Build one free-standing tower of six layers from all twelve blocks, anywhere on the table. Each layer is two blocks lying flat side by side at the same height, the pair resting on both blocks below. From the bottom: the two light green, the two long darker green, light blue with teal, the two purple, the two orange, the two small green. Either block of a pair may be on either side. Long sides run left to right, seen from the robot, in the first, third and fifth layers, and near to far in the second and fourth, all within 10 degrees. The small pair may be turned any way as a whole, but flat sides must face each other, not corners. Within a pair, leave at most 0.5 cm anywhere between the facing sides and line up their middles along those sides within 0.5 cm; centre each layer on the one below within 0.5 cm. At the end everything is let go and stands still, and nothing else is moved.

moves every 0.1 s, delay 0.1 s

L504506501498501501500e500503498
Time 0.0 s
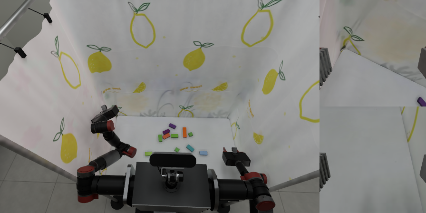C556 R617798361505563577600499495071e624776237 L419740406499563578588464530070e440761347

L514522503494503503500e500512490
L529543503488505504500e500523480
L543564499482507505500e500530471
L554583489479510506500e501534462
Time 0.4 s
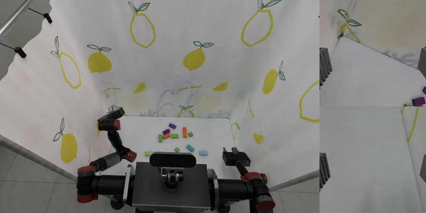C556 R617798361505563577600499495071e624776237 L431757406500575566592474529070e440768339

L561596474477511506500e502536454
L564602457475511506500e502533451
L563600442476511506500e503528449
L557591433478510505500e503523450
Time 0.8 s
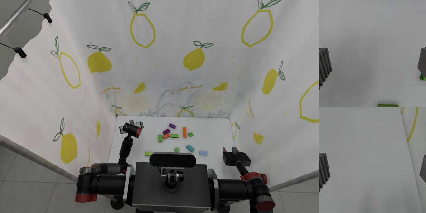C556 R617798361505563577600499495071e624776237 L459799389501594535598492520070e441781321

L547576431481509504500e502517456
L535555441486507502500e501511465
L520531463492504501500e501506479
L507512486497502501500e500502492
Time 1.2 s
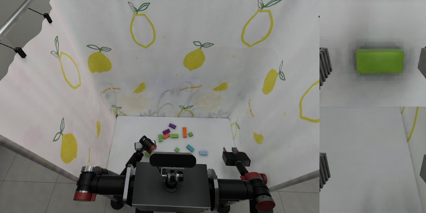C556 R617798361505563577600499495071e624776237 L474824364499599513599499511070e441787307

L501503497
hold
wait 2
L500506499
L501512498
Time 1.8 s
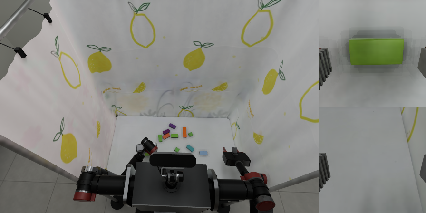C556 R617798361505563577600499495071e624776237 L475825364499599514599499511070e441787305

L502514497
L501509498
L500509499
L500512500
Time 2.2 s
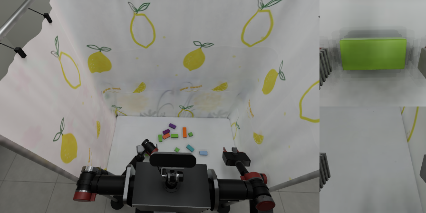C556 R617798361505563577600499495071e624776237 L475830363499599514599499511070e440788303

L500508499
L500505499
L500505500
L499503500500499500478
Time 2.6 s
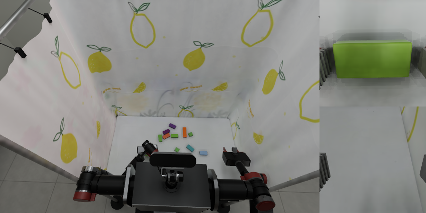C556 R617798361505563577600499495071e624776237 L475832364499599514599500511070e439789302

L499501500500499500478
L500500500500500500487
L500500500500500500494
L500500500500500500494
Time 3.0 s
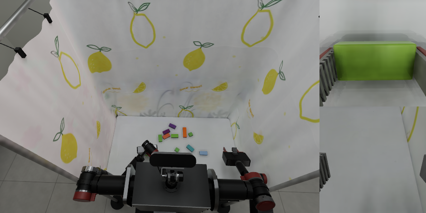C556 R617798361505563577600499495071e624776237 L475833363499599514599500512055e439788303

L500500499500500500494
L500489500500500500504
L500478500
L509477503500509500500
L518479507500517500500
L512488505500510500500
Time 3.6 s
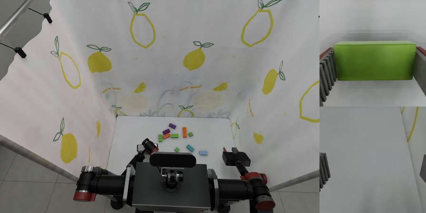C556 R617798361505563577600499495071e624776237 L478824364500599513600500499055e441787306

L503497502
hold
hold
hold
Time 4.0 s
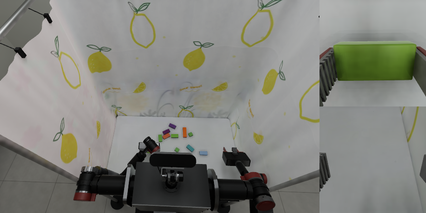C556 R617798361505563577600499495071e624776237 L480823365501599514600500497055e443785310

L507501503e502499503
L524502510501501499500e506494513
L541504516e511488523
L548506518e515483530
L545507517e515481530
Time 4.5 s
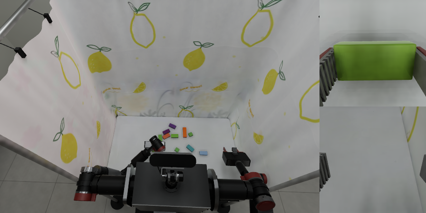C556 R617798361505563577600499495071e624776237 L494826370501599513600499497055e446782316

L535506513500499500500e513482525
L521504508e509487516
L508501504e504494507
L501499501
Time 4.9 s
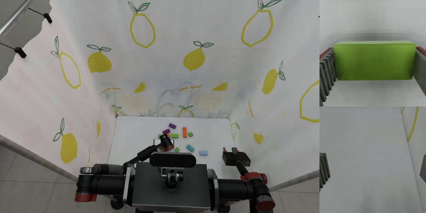C556 R617798361505563577600499495071e624776237 L504828373501599513600500497055e450777323

hold
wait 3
L500505500
L500510499
L500510499
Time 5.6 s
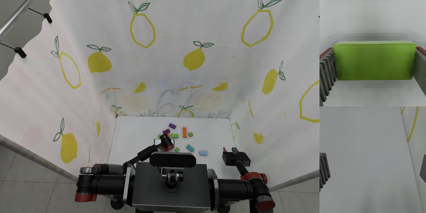C556 R617798361505563577600499495071e624776237 L505829373501599514600499497055e450777323

L499508499
L500505500e506501493
L500503500e507501492
L500502499500500501516
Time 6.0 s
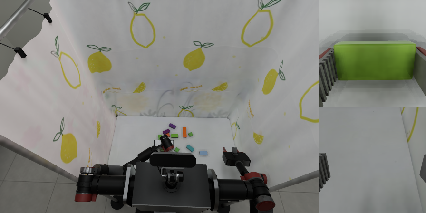C556 R617798361505563577600499495071e624776237 L504832373501599514600499498055e451778322

L500501500500500501516
L500500500500500500509
hold
hold
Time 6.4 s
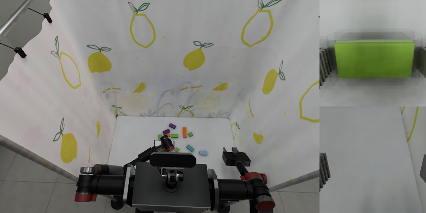C556 R617798361505563577600499495071e624776237 L505832373500599514600500498071e452777321

hold
L500489500
L500478500
L500477500
L500479500
L501488500
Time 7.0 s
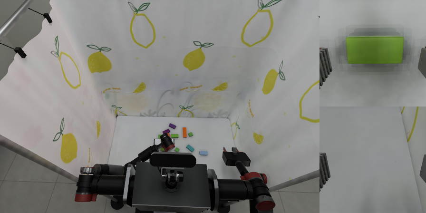C556 R617798361505563577600499495071e624776237 L504823373500599514600500498071e453776322

L501497501
hold
hold
hold
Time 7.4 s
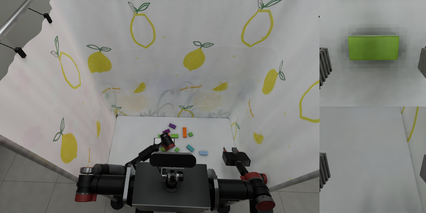C556 R617798361505563577600499495071e624776237 L505822373500599514600500498071e454776320

L503504475495500500500e501504491
L508511423484499499500e504513471
L510510388478500499500e505517456
L506504408482501500500e504512463
L501501461492500501500e502504484
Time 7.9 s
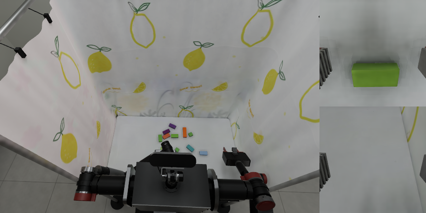C556 R617798361505563577600499495071e624776237 L507825336500599488600500497071e455780311

L500500493
hold
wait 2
L500506500
L500512499
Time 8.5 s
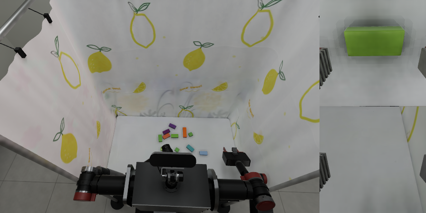C556 R617798361505563577600499495071e624776237 L507826335500599487600500498071e455781308

L500513499
L500513500
L499513500e501502489
L499508500e504501487
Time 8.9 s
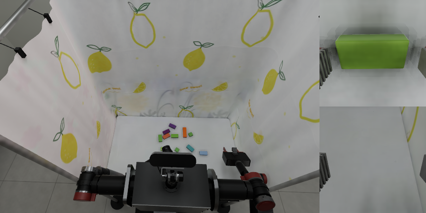C556 R617798361505563577600499495071e624776237 L506832335499599488600501498071e454782307

L500504499
L501504500
L500502500500500500478
L500500500500500500478
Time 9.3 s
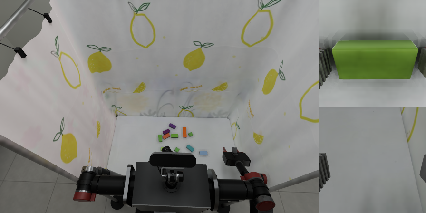C556 R617798361505563577600499495071e624776237 L507833335500599487600500499062e455782304

L500500500500500500487
L500500500500500500494
L500500500500500500494
L500500500500500500494
L500490499500500500504
L500478500
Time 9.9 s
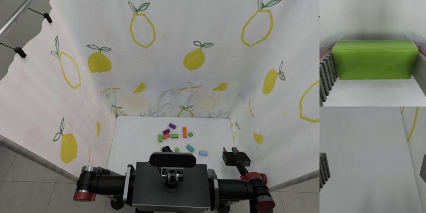C556 R617798361505563577600499495071e624776237 L506832335500599487600500499055e455782305

L500477510
L499479519500501500500e511490512
L499488512e507494506
L500497503
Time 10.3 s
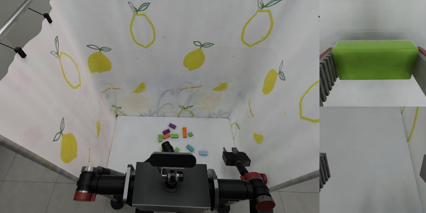C556 R617798361505563577600499495071e624776237 L507823340500599488600500498055e458779307

hold
hold
L500502507e498499507
L498506526501502500500e494495524
L496508546e490488541
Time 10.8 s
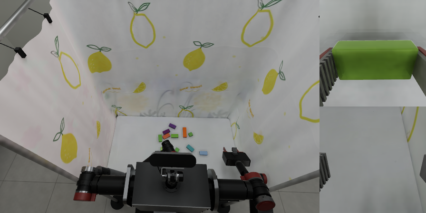C556 R617798361505563577600499495071e624776237 L506825344499599488600500496055e458777313

L494505557e489481550
L494499554500499500500e490478546
L495496537500498499500e494484530
L498497515e497493512
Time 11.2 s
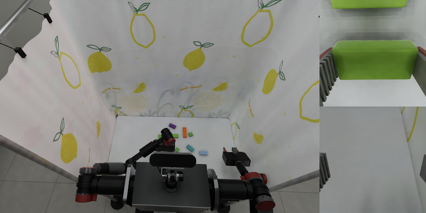C556 R617798361505563577600499495071e624776237 L505825365500599488600500497055e454772328

L500500502
hold
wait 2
L499505500
L498511499500499500500
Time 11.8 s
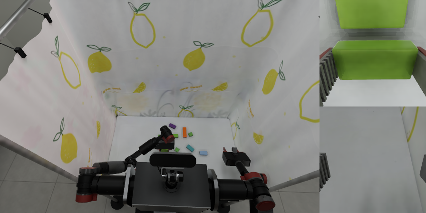C556 R617798361505563577600499495071e624776237 L505826365501599488600499498055e453771330

L499513499
L500513499
L501509502
L501505504
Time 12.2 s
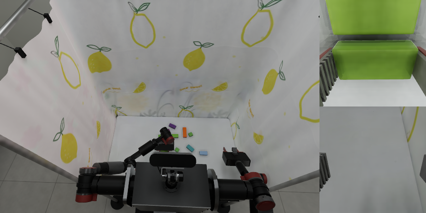C556 R617798361505563577600499495071e624776237 L504832365500599487600499498055e452772329

L500503503
L500503502e496498506
L500501501500500500516e497498505
L499500501500500501516
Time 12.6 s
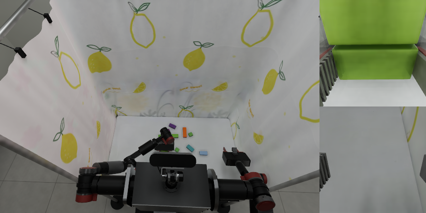C556 R617798361505563577600499495071e624776237 L505833365501599487600499498062e452772330

L500500500500500500509
hold
hold
hold
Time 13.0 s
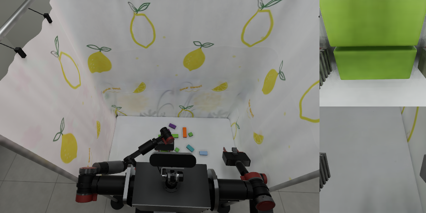C556 R617798361505563577600499495071e624776237 L504832366501599487600499498071e452771331

L500489500
L500478500
L505477508500507498477
L510479516501514496477
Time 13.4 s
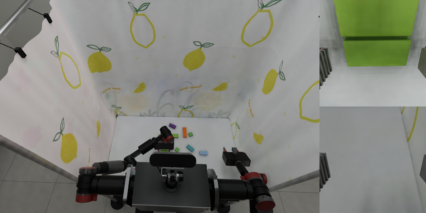C556 R617798361505563577600499495071e624776237 L505826367500599487600499494062e452770332

L507488512501509498485
L502497503500502500495
hold
hold
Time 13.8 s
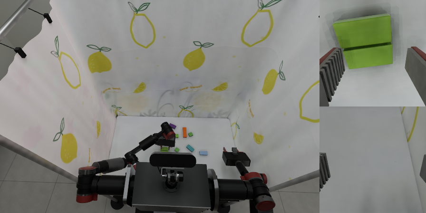C556 R617798361505563577600499495071e624776237 L507823370501599488599497486049e454766336

hold
L501500501501501499500e499501500
L502500502501503499500e499500501
L505501504500507498500e501497503
L506502507501510497500e500496504
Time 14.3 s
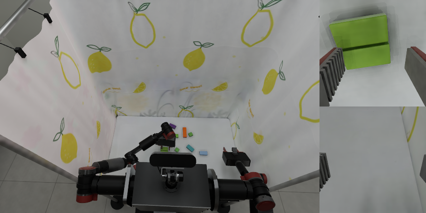C556 R617798361505563577600499495071e624776237 L508823371502599488598495480049e454766336

L508502509502513496500e500495505
L509502510502516496500e500494507
L510502511502517495500e500492508
L511502513502518494500e500491508
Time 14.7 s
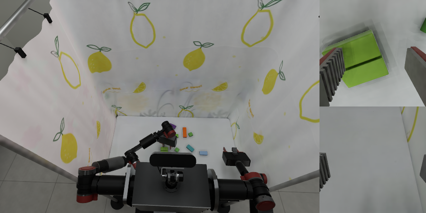C556 R617798361505563577600499495071e624776237 L512824374507599489590489458049e454763339

L512502514503520494500e501490509
L512502515504521494500e501489509
L511502516504521494500e501489509
L511501517505522494500e501488509
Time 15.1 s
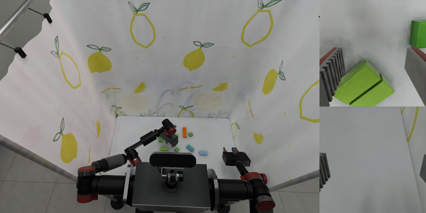C556 R617798361505563577600499495071e624776237 L517826380513599491570484430049e454759342

L511501518506522494500e501488509
L510500518506521494500e501487509
L510499518506520495500e502487509
L509499519506519495500e502487508
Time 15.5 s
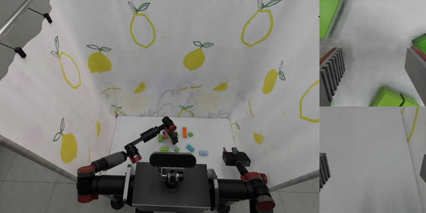C556 R617798361505563577600499495071e624776237 L522826388519598494542486410049e454754346

L508498518506518495500e501488507
L506498517506516496500e500490507
L505498516507515496500e500491506
L504498515506513497500e499493505
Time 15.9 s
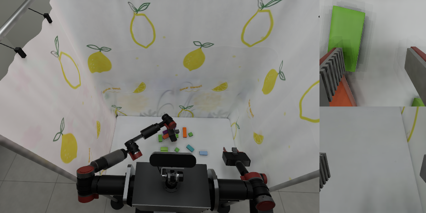C556 R617798361505563577600499495071e624776237 L526825394525597497516493401049e455749349

L503499513505511498500e501492504
L502498511505509498500e499495504
L502498507503506498500e499497502
L501499504501503499500e500498501
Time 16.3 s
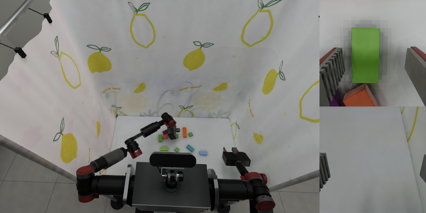C556 R617798361505563577600499495071e624776237 L527825399528596499502498400049e455747350

L501499502e500499501
hold
hold
hold
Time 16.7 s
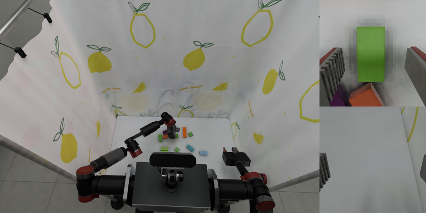C556 R617798361505563577600499495071e624776237 L526825399528596499501499400049e456746351

hold
L500506502
L500512503
L501510502
L501510501
L500512500
